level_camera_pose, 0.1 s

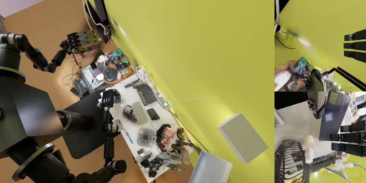R -232 1220 229, 41 90 -15, -54 11 -83, 49, tips -106 -55 138, -136 -142 125, -84 -131 134, -62 -151 126. L -386 982 670, 65 63 42, 54 -78 33, 114, tips -112 41 144, -161 174 130, -136 197 129, -109 216 121. Camera 1278, 0 97 26, 100 0 0
R442805307541590485446511417049t500500500i500500500m500500500r500500500 L404746417565563542554422533114t500500500i500500500m500500500r500500500

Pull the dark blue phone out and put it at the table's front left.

R440805305542590486448511415047m500499500 L404745417m501499500r501499500
